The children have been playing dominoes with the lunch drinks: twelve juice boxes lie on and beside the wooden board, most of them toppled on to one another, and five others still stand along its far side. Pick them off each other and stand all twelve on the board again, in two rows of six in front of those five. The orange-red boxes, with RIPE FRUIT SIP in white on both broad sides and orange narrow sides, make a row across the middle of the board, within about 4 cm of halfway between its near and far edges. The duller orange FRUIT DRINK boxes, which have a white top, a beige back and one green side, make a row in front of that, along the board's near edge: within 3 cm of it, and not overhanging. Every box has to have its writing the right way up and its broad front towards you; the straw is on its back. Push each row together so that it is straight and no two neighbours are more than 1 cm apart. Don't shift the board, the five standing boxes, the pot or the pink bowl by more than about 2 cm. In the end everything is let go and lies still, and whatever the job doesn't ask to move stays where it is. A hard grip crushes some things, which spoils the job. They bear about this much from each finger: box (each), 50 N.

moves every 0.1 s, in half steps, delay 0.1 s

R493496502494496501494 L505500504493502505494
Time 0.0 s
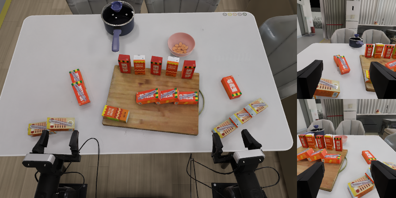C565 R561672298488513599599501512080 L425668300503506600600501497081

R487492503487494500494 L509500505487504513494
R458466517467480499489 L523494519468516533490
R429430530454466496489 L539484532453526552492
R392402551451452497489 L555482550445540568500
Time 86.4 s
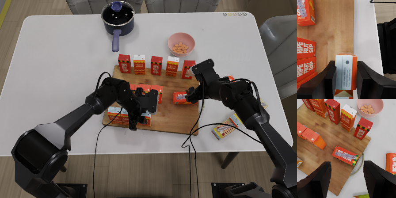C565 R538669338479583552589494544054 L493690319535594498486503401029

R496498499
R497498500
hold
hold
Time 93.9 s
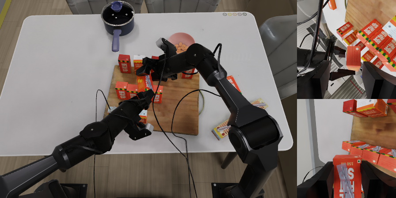C565 R490663349430570515571571503041 L493656325547548574430571498053

R495476506505504507500 L494502501
R498482506505502504500
R500488503
R500494503
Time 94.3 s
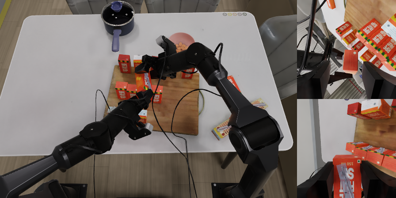C565 R489660349428567517569573504041 L492656325546548574430571497053

hold
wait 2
L501510514497496503500
L503520528495494506500
L515534545495492509500
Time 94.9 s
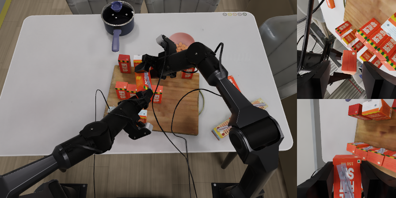C565 R489660350428567518569573504041 L492657326545549575429571496053

L524540556494494511500
L523530545497496507494
L518516532499498504494
L511504514500500503489
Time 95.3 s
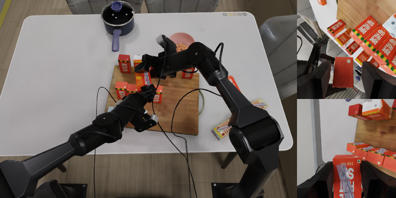C565 R489660350428567518569573504041 L494664333539554574426566490050

L508496509502500501489
L505494504503500500489
L503494503501500498489
L503498503500500500489
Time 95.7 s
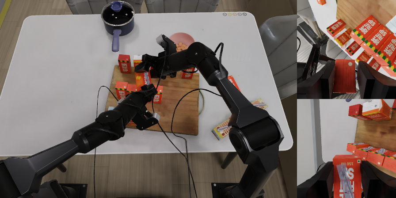C565 R489660350428567518568573504041 L495664335539554574426566490034

L502500501502500501489
R504500498500500500532 L502500501502500501489
R507498498500502500532 L500500503500500500489
R525488497500506500520 L500496503502500501489
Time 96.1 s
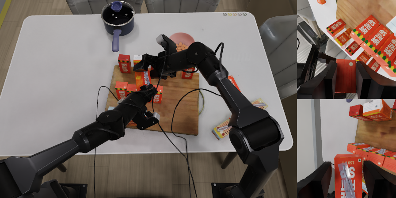C565 R489659350427566518568573505061 L495665335538555574426566489029

R544482497501510498500 L503490500503502500494
R575494509501518493500 L502482504499496494494
R596510521499524486500 L500474513496490489494
R631532539495532478500 L503452534481474469505
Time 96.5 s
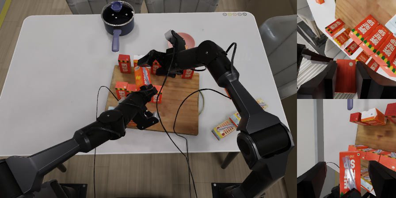C565 R497653351428565525568573504072 L495664335537555575426566488029

R656548549491540472500 L510434552468458454500
R674558549488544470500 L536436550444456439500
R682566542487544469500 L564446539427460428500
R685572529482544468500 L608462513415482421500
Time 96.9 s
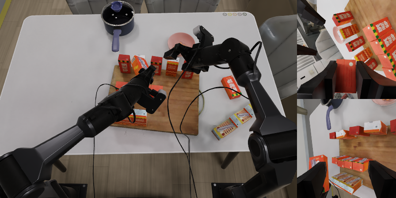C565 R521656359444573539575564487072 L497656344533563571450575457029

R685576519481544466500 L640466493409498416500
R687582505477544468500 L660458478413518414500
R687586495476544470500 L670444468417532409500
R687590479473542470500 L635452470432530422500
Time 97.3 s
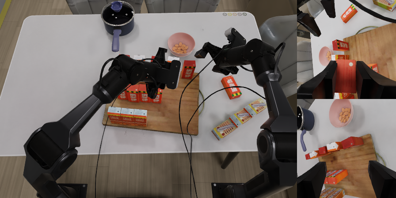C565 R551664363466583544578551464072 L518656344557574534479554418029

R686594471470542470500 L598462474445526435500
R683600455466542472500 L545506483456512462500
R681606446463542473500 L509544489463502483500
R675612431461540476500 L488568493465496495500
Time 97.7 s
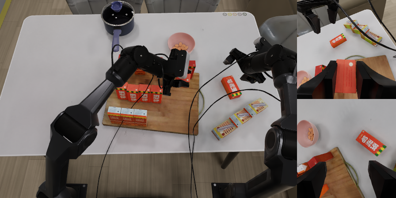C565 R579673360487591540572536441072 L531663342575566505480530407029

R671614420458538476500 L481582492463494501500
R654610412458534479500 L488562490468494498500
R640604407458532482500 L494538488474494494500
R596582426467520486500 L506498489486494489500
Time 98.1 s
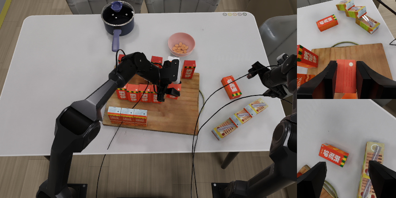C565 R604686350502597526560519422072 L525683343568573496482512402029

R560562445474512491500 L515468494494494485500
R530546463479504494500 L519454495498494483500
R518538471484500495500 L521450494498496483500
R517536473484498495500 L519450492495496483500
